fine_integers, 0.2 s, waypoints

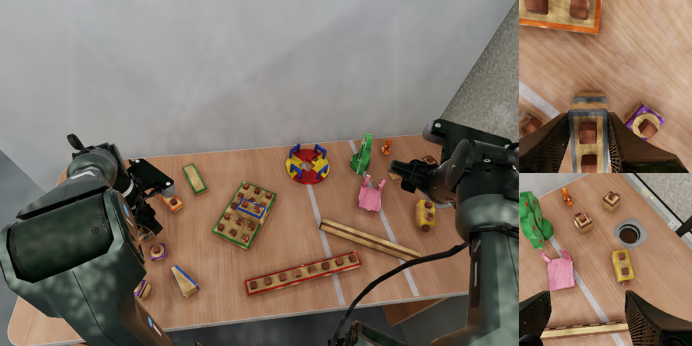R 242 -309 200, 44 -29 -85, -55 -84 0, 60. L 305 262 50, 0 -2 -100, -69 -73 1, 30. Camera -31 33 657, 59 -6 -80, -10 -100 0
24205,-30887,20035,27601,-8176,7819,6015,30491,26195,5045,29032,-11571,107,3047

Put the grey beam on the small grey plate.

24209,-30891,20021,27599,-8174,7818,5952,30490,26182,4840,29042,-11569,136,0
